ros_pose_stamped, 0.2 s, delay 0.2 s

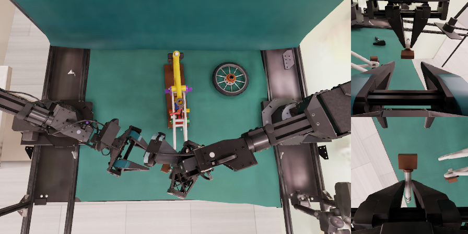R -194 8 203, -20 24 -95, 90 -33 -27, 9. L -157 97 221, -38 -91 -16, -90 33 27, 43. Camera -150 25 793, 22 -2 -97, 0 -100 2
right_pose: {position: {x: -0.1936, y: 0.0081, z: 0.2025}, orientation: {x: -0.816, y: -0.556, z: 0.016, w: 0.155}}
right_gripper: {position: 0.0089}
left_pose: {position: {x: -0.1571, y: 0.0966, z: 0.2208}, orientation: {x: 0.505, y: -0.570, z: 0.279, w: 0.585}}
left_gripper: {position: 0.0434}

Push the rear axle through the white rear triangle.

right_pose: {position: {x: -0.1907, y: 0.0129, z: 0.2108}, orientation: {x: -0.814, y: -0.556, z: 0.012, w: 0.167}}
right_gripper: {position: 0.0000}
left_pose: {position: {x: -0.1571, y: 0.0966, z: 0.2208}, orientation: {x: 0.506, y: -0.570, z: 0.279, w: 0.584}}
left_gripper: {position: 0.0438}
